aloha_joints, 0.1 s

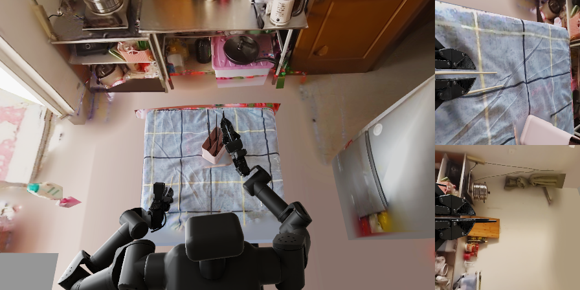R joints -26 -25 49 -77 -27 -28 -19, 625 -64 277, 90 34 26, 35 -94 2, 8. L joints 21 55 -16 -133 70 34 45, 346 234 63, 64 -7 -76, -10 -99 0, 16. Camera 38 -23 1377, 39 0 -92, -3 -100 -1
[0.371, 0.965, -0.274, -2.329, 1.214, 0.597, 0.785, 0.15, -0.457, -0.429, 0.850, -1.349, -0.477, -0.492, -0.329, 0.08]

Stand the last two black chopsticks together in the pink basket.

[0.371, 0.965, -0.274, -2.329, 1.214, 0.597, 0.785, 0.16, -0.440, -0.349, 0.841, -1.166, -0.446, -0.612, -0.273, 0.00]
